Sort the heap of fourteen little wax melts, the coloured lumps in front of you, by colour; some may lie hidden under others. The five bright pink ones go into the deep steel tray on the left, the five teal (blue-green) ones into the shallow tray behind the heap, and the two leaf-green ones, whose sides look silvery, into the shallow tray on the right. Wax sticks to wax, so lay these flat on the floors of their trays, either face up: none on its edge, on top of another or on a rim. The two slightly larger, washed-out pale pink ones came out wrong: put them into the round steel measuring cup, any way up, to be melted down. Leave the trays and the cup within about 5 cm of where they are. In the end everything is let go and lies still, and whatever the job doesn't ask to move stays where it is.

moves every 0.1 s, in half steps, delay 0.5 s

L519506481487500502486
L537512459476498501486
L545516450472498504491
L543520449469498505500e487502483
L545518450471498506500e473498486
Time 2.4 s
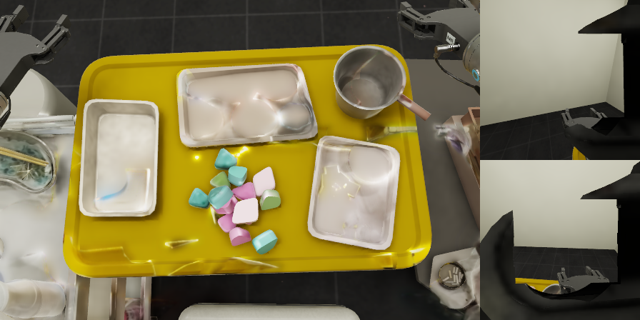C574 R558631341487558581599502515062e570619235 L422631342526526593596499473062e432623224

L531518449471498508500
L533518450471496506500
L541512452471498506500
L543512453471498506500e470484531
L541510452472498507500e465478535
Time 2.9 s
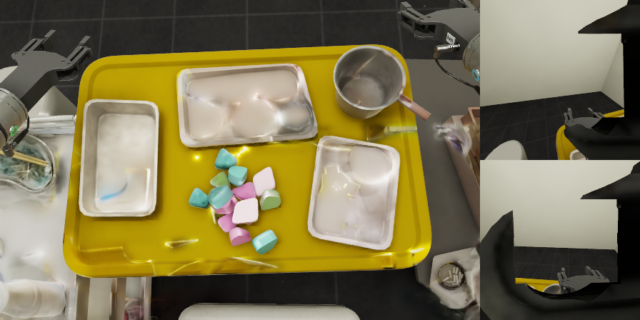C574 R558631341487558581599502515062e570619235 L433634332525546585597493476049e432623222

L531510453473496509500
L537510455472496507500
L543510453472498507500e495472558
L543508453472498507500e493468557
L537506455474498508500
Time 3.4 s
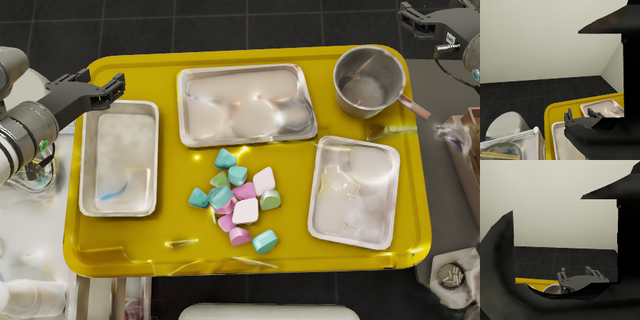C574 R558631341487558581599502515062e570619235 L444638319521568570598490481049e429621227

L541510452472496507500
L546512451471496506500
L548510452472498507500e480446556
L537510455474498508500
L535510458474498508500
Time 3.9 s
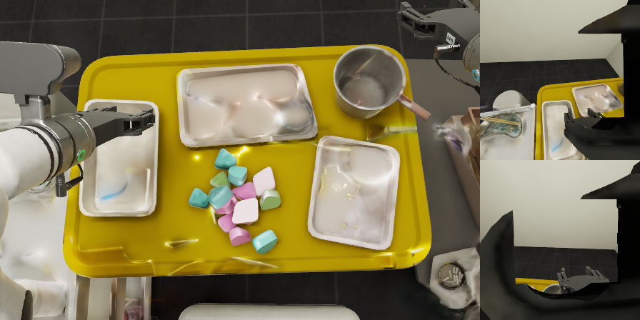C574 R558631341487558581599502515062e570619235 L454641306514585551599491487049e427614241

L540516454472496507500
L542518455472496507500
L537520459474498508500
L534520464480498506500
L529518471483498504500e514480516
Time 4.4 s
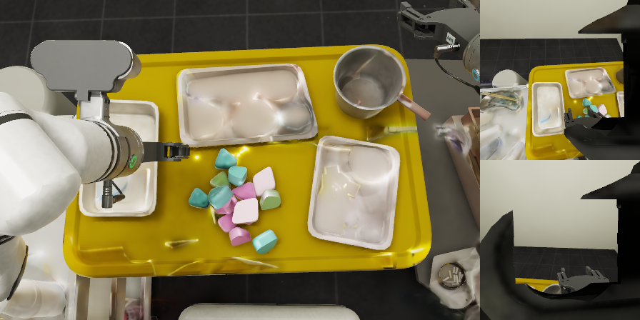C574 R558631341487558581599502515062e570619235 L466645293508596527600493494049e430604254

L518510483490500501500e495476516
L511506493
L508510491499498502500
L513512487e496486507
L512510491497500501500e491480511
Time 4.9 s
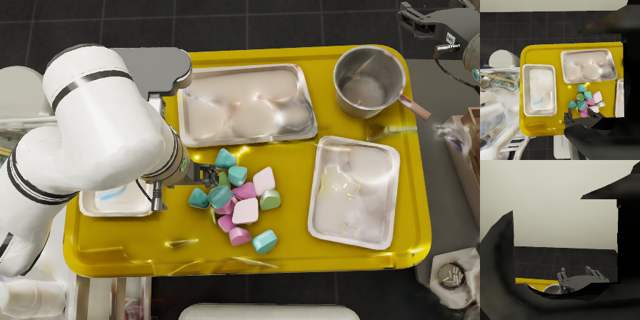C574 R558631341487558581599502515062e570619235 L475650282501600506600499499049e436599260

L508504495
L509506494
L511508490497500501500e495482509
L510508492e490476513
hold
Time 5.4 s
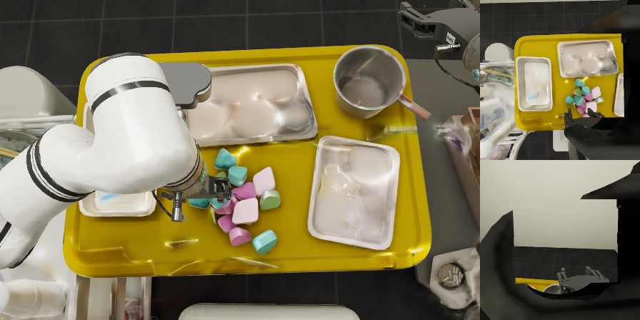C574 R558631341487558581599502515062e570619235 L478653279500600502600500500049e436595262

hold
hold
hold
L512512519491508499494
L524524538485516498494
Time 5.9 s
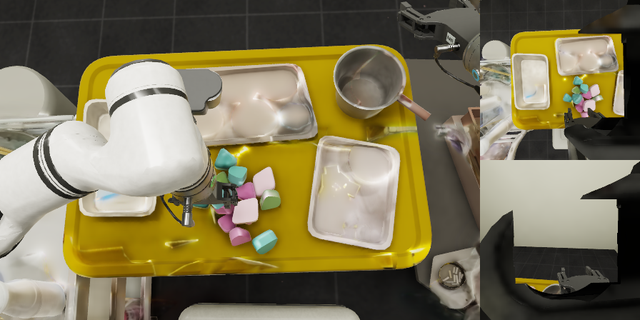C574 R558631341487558581599502515062e570619235 L480655277500600500600500500049e435592264

L519516526491508499500
L518514520491508499500
L520518524488512497500
L521516527489510498500
L514508511494506499500
L513508510497506498500
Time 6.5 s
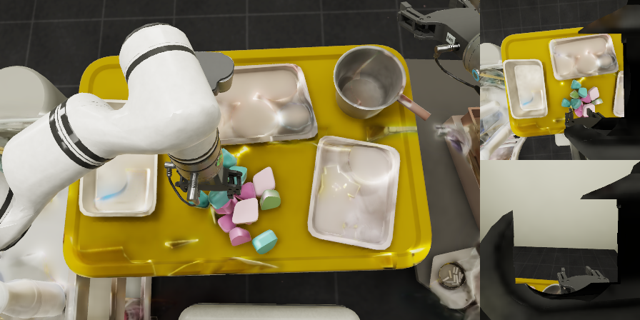C574 R558631341487558581599502515062e570619235 L482657282500600494600500494044e438589266

L512510512494506499500
L513508513494506499500
L513506510495506497500
L511506509497504498500
L509508508496504500500
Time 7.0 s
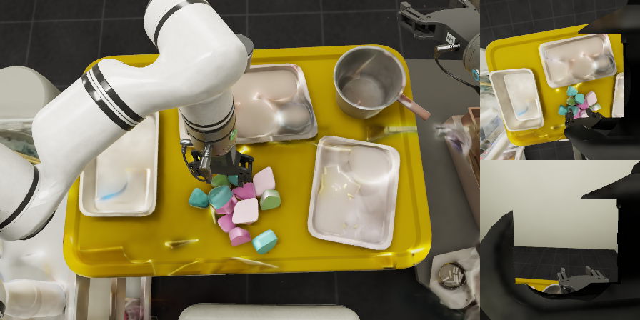C574 R558631341487558581599502515062e570619235 L486661287500599487599498486043e445586268

L512508507496506500500
L511504505
L507502500
hold
hold
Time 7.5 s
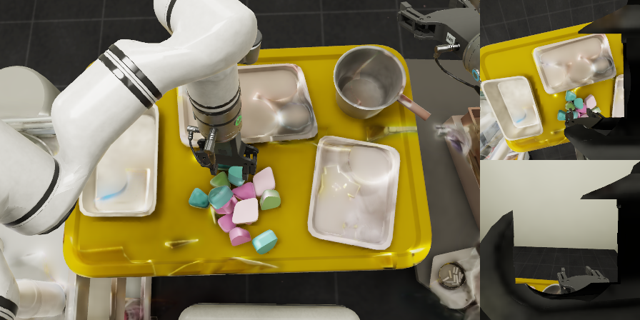C574 R558631341487558581599502515062e570619235 L487663291501598482598496482043e450583269

hold
L502512497
L503522495
L500524493
L499522494
L499520494
L499520494
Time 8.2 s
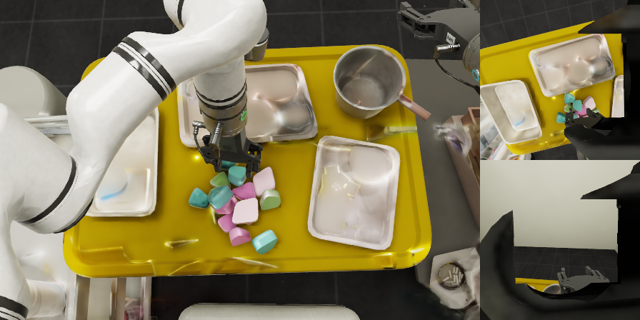C574 R558631341487558581599502515062e570619235 L489664292501598481598495480043e454582269

L499512497500500500460
L500504500500500500460
L497500501500500500471
L497500501499500502475
L497500501499500502475
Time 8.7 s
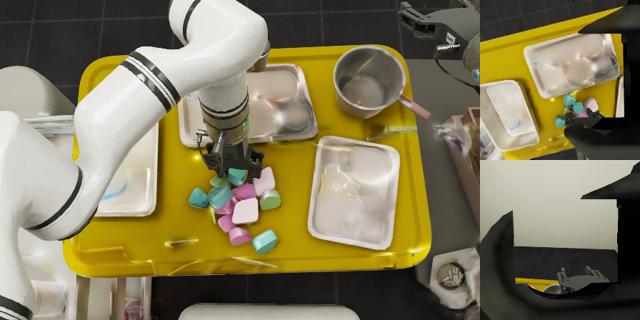C574 R558631341487558581599502515062e570619235 L489669290501598481598495480043e454584268

L500500500500500500475
L500474500
L497446501
L498432503
L498432503
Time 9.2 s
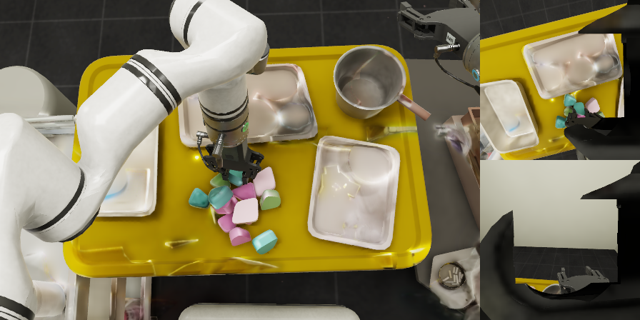C574 R558631341487558581599502515062e570619235 L489670290501598480598495480026e454585268

L499458502
L499486502
hold
hold
L497506517512494503490
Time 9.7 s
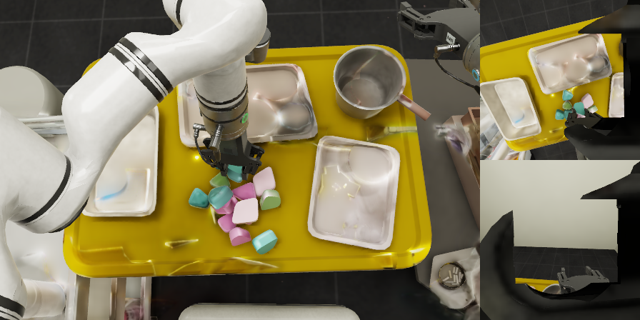C574 R558631341487558581599502515062e570619235 L489660290501598480598495480026e453582269

L496512537526490504490
L492516547533488504490
L492516547533488504490
L493518545531488503490
L495516546531488503490
L496516545531488500490
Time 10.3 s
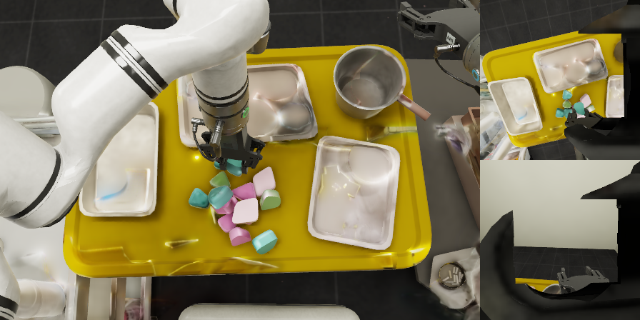C574 R558631341487558581599502515062e570619235 L489657292500599487598497482026e451581269

L497516543531488500490
L494518544532488501490
L500520542532490498490
L499526537530492497490
L498530534527492498490
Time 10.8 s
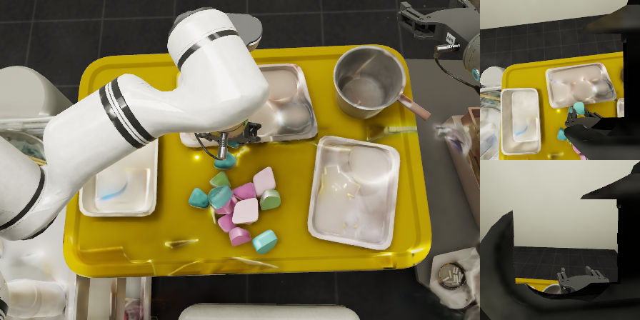C574 R558631341487558581599502515062e570619235 L488661304497599516600504494026e445587268

L500530519514496499490
L504528509
L501518506500500500514
L501506503500500500511
L500500500500500500509
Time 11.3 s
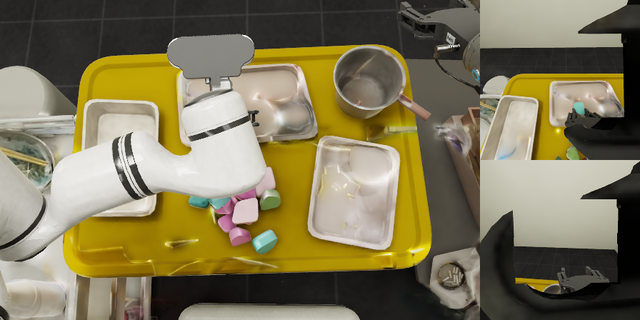C574 R558631341487558581599502515062e570619235 L487666315495590543600503506026e442594264

hold
hold
hold
L499470502500500500508
L499440502500500500508
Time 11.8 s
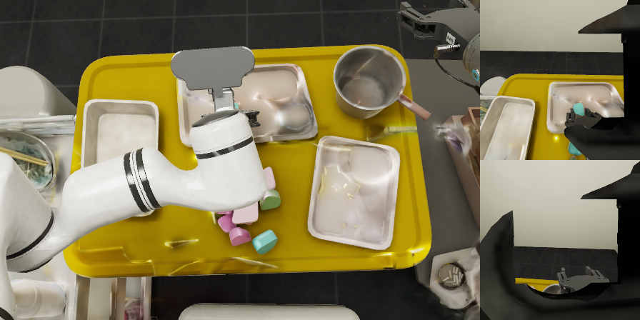C574 R558631341487558581599502515062e570619235 L487671317495588547600502507035e442596262

L498456503502500501505
L496488502
hold
hold
hold
L493504493494498501500e501496503
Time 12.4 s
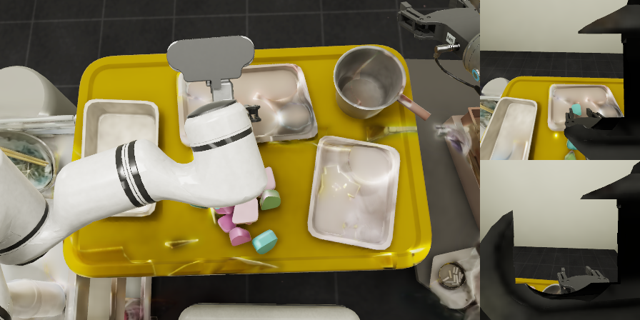C574 R558631341487558581599502515062e570619235 L487664317495588547600502507043e442594264

L477514476479496504500e502492504
L466520456460494504500e505484508
L474518435449492499500e507480511
L497506425448494489500e507478511
L513494428454498483500e504482509
L512490453470500488500e503488507
L506494483489500495500e502494504
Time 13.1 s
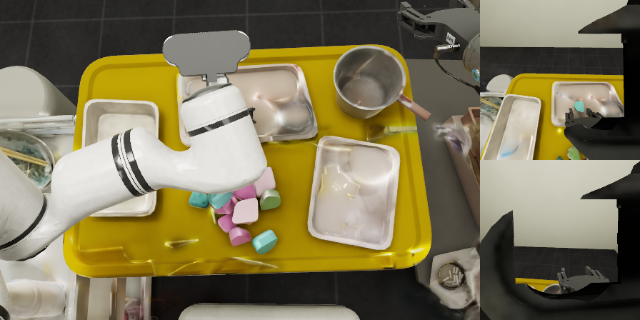C574 R558631341487558581599502515062e570619235 L484666314493593536600505509043e442593265

L502498497
hold
hold
hold
L499516502500500500509
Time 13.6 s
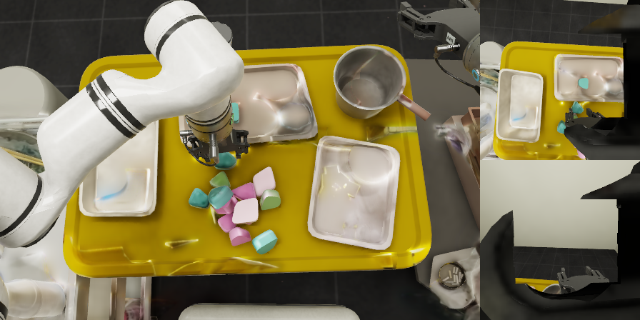C574 R558631341487558581599502515062e570619235 L484667298500600500599500510043e443589267

L500532500500500500509
L501532498500500500506
L503526499
L502522501
L501522498
L501514498500500500460
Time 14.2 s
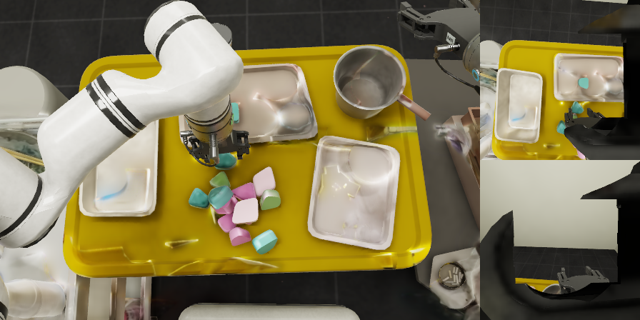C574 R558631341487558581599502515062e570619235 L484668299500600500599500510049e444589266

L500506500500500500460
L502502501500500500461
L502502501500500500464
L502502501500502500464
L502502501500502500464
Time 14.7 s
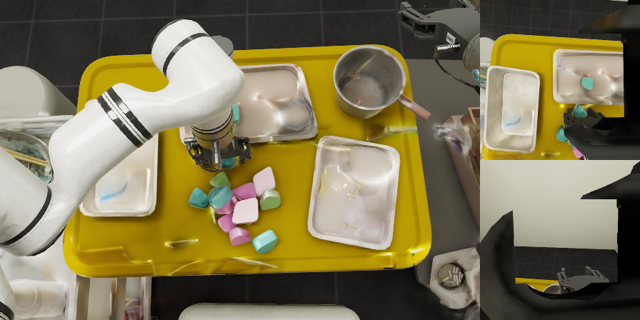C574 R558631341487558581599502515062e570619235 L484674298500600500599500511046e444592265

L502474501
L502446501
L500432504
L498432503
L499460502
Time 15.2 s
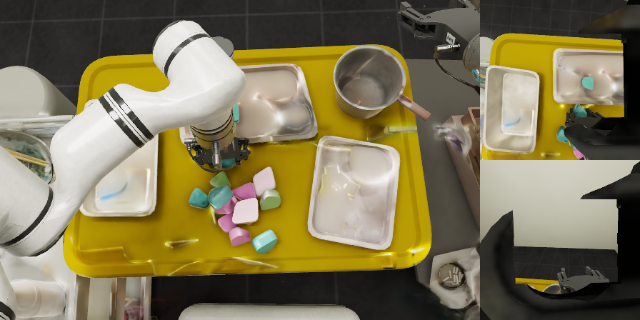C574 R558631341487558581599502515062e570619235 L484675298500600500599500510037e444591265

L499488502
hold
hold
L511504516504484498490
L525510532507468497490
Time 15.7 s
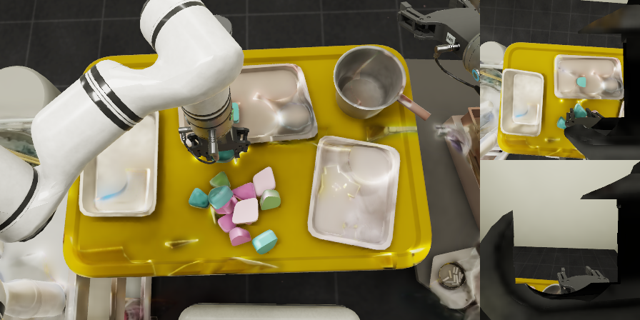C574 R558631341487558581599502515062e570619235 L484662298500600500599500510037e444587268

L535512538508466495490
L538512537506466494490
L535512538506466494490
L536512536509466494490
L536514536509466494490
L536516536506468494490
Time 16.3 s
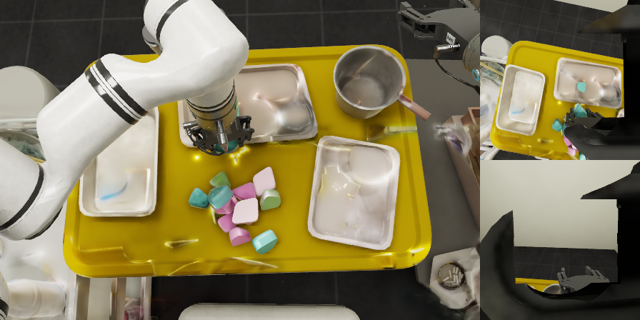C574 R558631341487558581599502515062e570619235 L487662302501600503597498526037e446586268

L535520535504468493490
L535524531505470491490
L522528521505484496490
L515532509
L508518502500500500514
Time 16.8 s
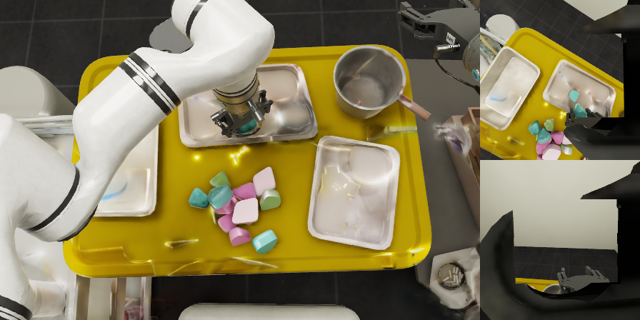C574 R558631341487558581599502515062e570619235 L495666312504599509582491556037e454585268

L507504500500500500511
L504500500500502500509
hold
L504500500
L504500500
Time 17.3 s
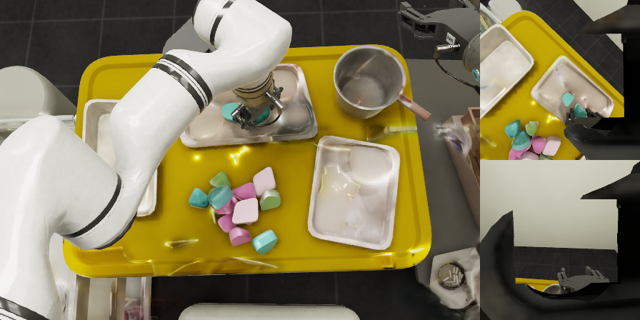C574 R558631341487558581599502515062e570619235 L500672318506599513571487569038e463583266

L503470499
L501442498
L492458505
L492486505
hold
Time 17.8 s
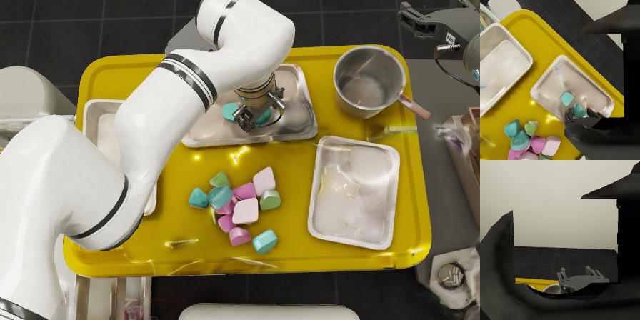C574 R558631341487558581599502515062e570619235 L500672318506599513572487569047e464583266

hold
hold
hold
hold
hold
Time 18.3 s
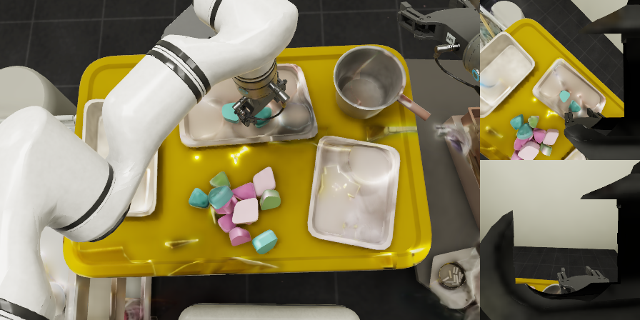C574 R558631341487558581599502515062e570619235 L501665318506599513572487568047e462581267

L486504484492498498500e485508502
L459512444473498490500e456516506
L428514400452500482500e423524507
L416500373443502474500e403528502
L423478373445504467500e399530492
L435466395455504466500e412526486
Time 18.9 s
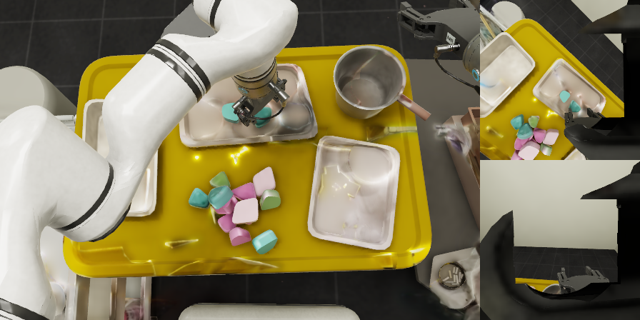C574 R558631341487558581599502515062e570619235 L500665317507599512572487568047e461581267

L457474436474502477500e442516488
L482488475491500492500e474508493
L496496495
L500500500
hold
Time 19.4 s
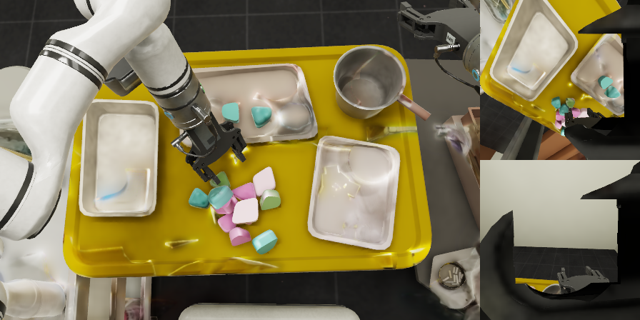C574 R558631341487558581599502515062e570619235 L485663290527591470574500567047e443587267

hold
L507518493
L514536485
L515538483
L511528486
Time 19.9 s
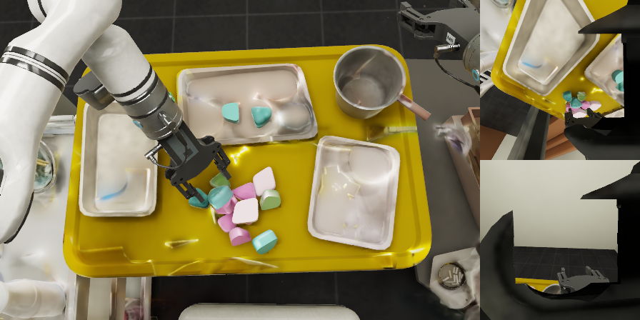C574 R558631341487558581599502515062e570619235 L481661284533587463575500567047e437589266

L509524489
L508524491
L506514494500500500460
L504506498500500500460
L500502500500500500463
L500502500500500500463
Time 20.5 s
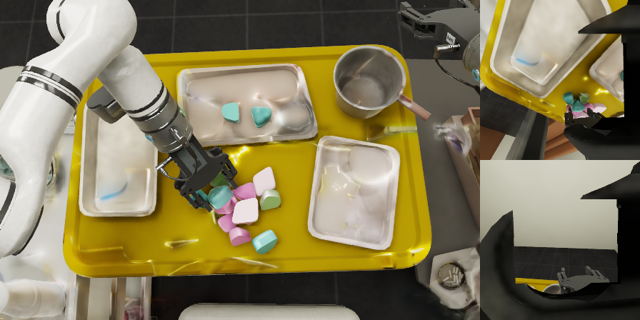C574 R558631341487558581599502515062e570619235 L483667282533587463574500567047e437593264

L500502500500500500463
L500476500
L500450500
L499436502
L498438503
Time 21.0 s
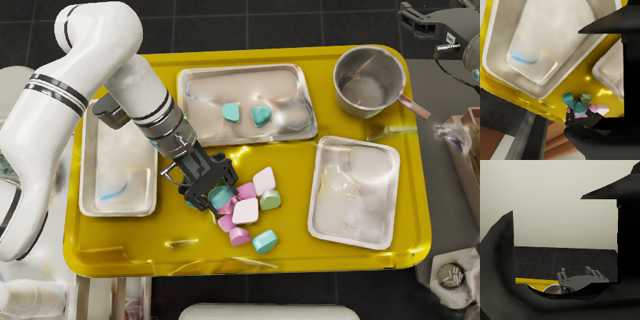C574 R558631341487558581599502515062e570619235 L484669281533587463574500567038e438594263

L499462502
L497488501
hold
hold
hold
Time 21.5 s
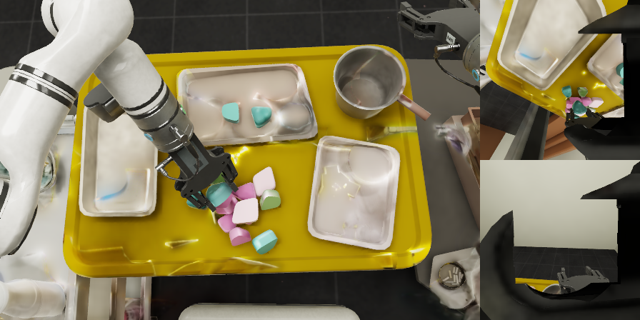C574 R558631341487558581599502515062e570619235 L484660280533587463574501567038e436592264

L495504523515502507490
L491508546527506514490
L491512558532506517490
L490512559532506520490
L491510558531508519490
L493510557531508519490
L493510557531508519490
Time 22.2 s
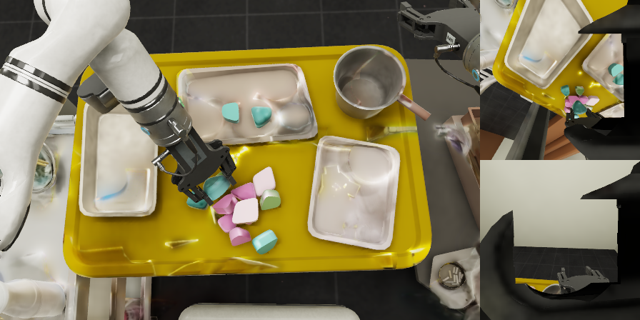C574 R558631341487558581599502515062e570619235 L484658283530590468575499566038e435591265

L493510557531510519490
L493510557531508519490
L496510556530508521490
L496510556530508521490
L496508556530508521490
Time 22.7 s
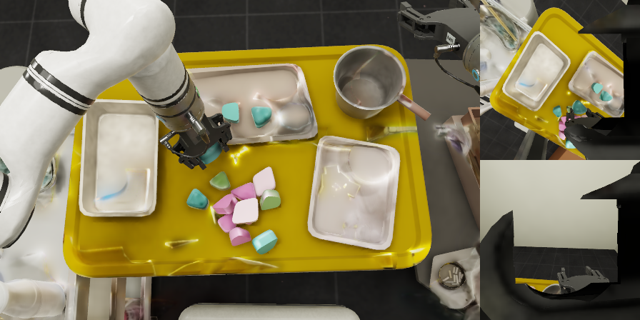C574 R558631341487558581599502515062e570619235 L480661298511599493580495560038e437589266

L495510553529508522490
L497512555529510522490
L501524545523508519490
L500534538519506514490
L504536521509504508490
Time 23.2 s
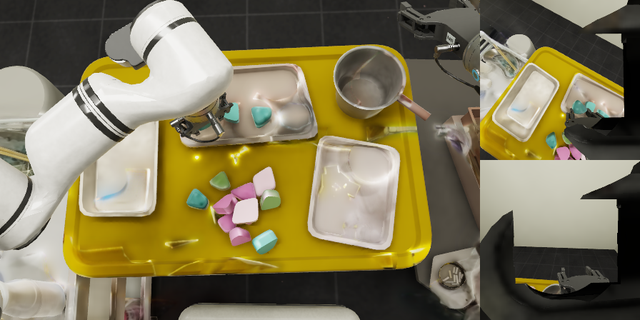C574 R558631341487558581599502515062e570619235 L477664313493598520585495553038e442590266

L505534508
L505518503502502501514
L506506501501502498511
L503500499501500498509e497494505
hold
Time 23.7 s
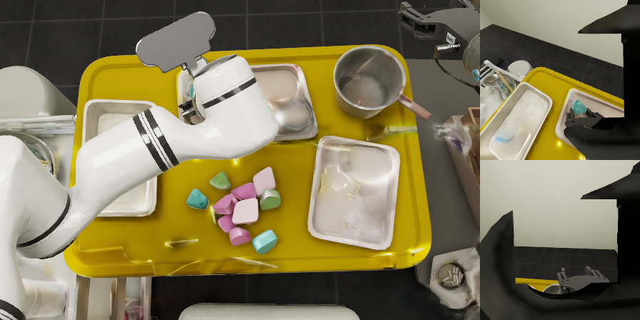C574 R558631341487558581599502515062e570619235 L475670325478589541588500547038e448592265

L502498504
L502498504
L502458501
L503416499
L495436504
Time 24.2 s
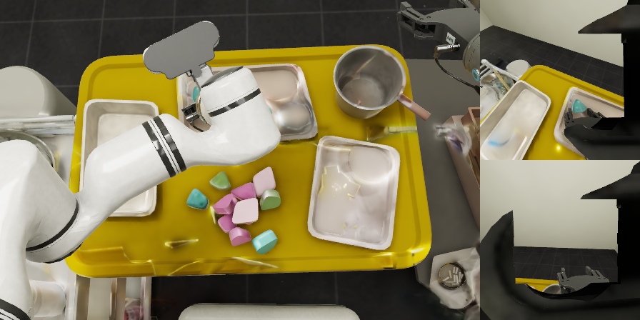C574 R558631341487558581599502515062e570619235 L475673325478588541588500547048e449593264

L492480502
L497502498
hold
hold
hold
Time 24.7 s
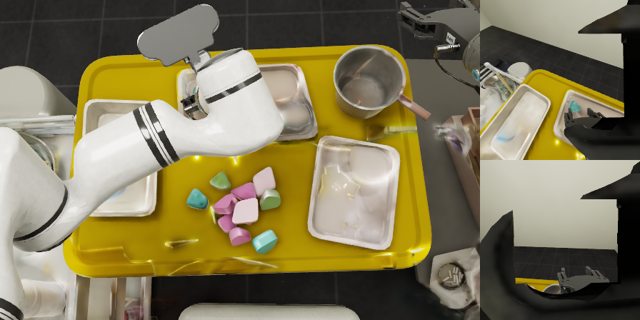C574 R558631341487558581599502515062e570619235 L476663325479588542588499547048e448590266

hold
hold
L500504488497500498500e496502500
L498516454485500493500e479510496
L496528411471500487500e461518490
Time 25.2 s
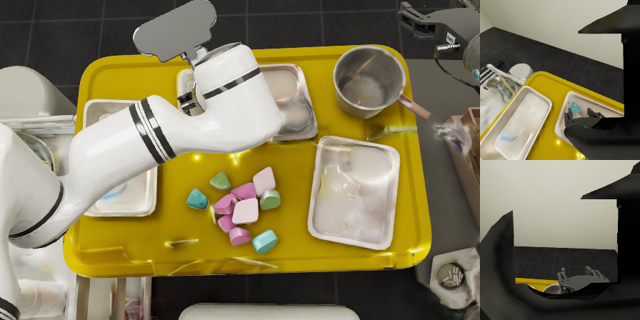C574 R558631341487558581599502515062e570619235 L476662325478588542588500547048e447589266

L492530380464500483500e447526484
L488520363459502482500e438530479
L482510360461506483500e437528473
L479500374467508485500e440526472
L477494399474506489500e453520473
L483494440484504495500e473512483
L491498476494502499500e488504493
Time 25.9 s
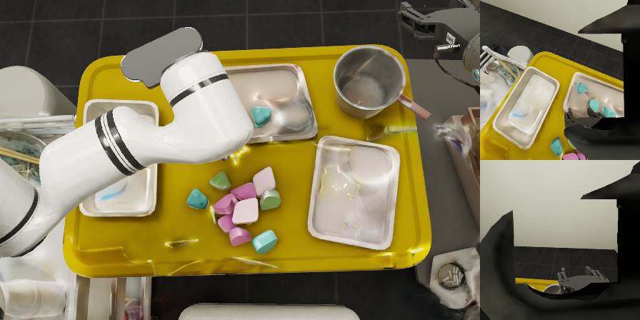C574 R558631341487558581599502515062e570619235 L477667305489597522589499545048e439592264

L497500493
hold
hold
hold
L498514499
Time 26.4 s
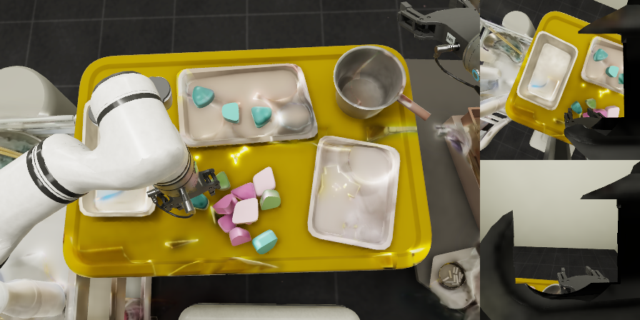C574 R558631341487558581599502515062e570619235 L473666281500600500591500541048e428597259

L500528500
L503528499
L503522499
L502522501
L502522501
L503512499501500498460
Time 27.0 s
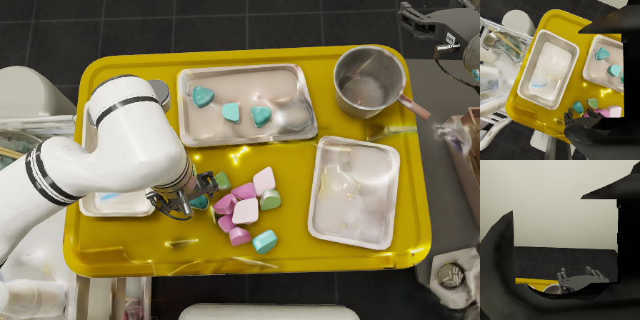C574 R558631341487558581599502515062e570619235 L472668281500600500591500541048e428598258

L503504499500500500460
L502500501500500500465
L502500501500500500469
L502500501500500500469
L500500500500500500469
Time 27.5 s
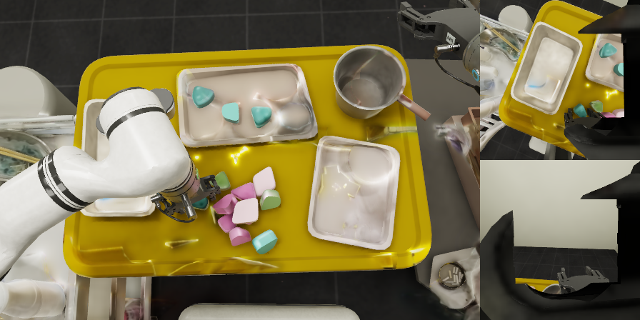C574 R558631341487558581599502515062e570619235 L473674281500600500591500541042e428600257

L500474500
L500448500
L499436502
L497436501
L497462501
L496488502e493484507
